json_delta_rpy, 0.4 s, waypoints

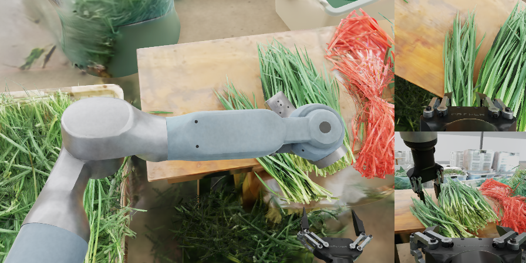R 416 -213 113, 95 15 -29, 16 -99 2, 104. L 565 -77 96, 38 11 -92, 70 -69 21, 43. Camera 125 20 913, 46 10 -88, 21 -98 0

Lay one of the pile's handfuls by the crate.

{"left": {"position": {"x": 13.7, "y": 8.2, "z": -70.0}, "rotation": {"roll": -0.3, "pitch": 0.2, "yaw": 1.1}, "grip": 0.36}}
